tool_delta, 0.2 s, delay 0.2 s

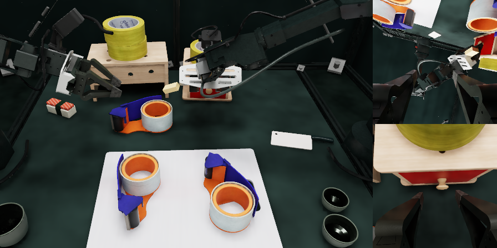R 66 445 700, 1 75 66, 100 -1 -2, 46. L -139 329 518, 91 39 10, -20 22 95, 55. Camera 510, 1 63 77, 100 -2 0

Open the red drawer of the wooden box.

R502502509501500500499 L500500500
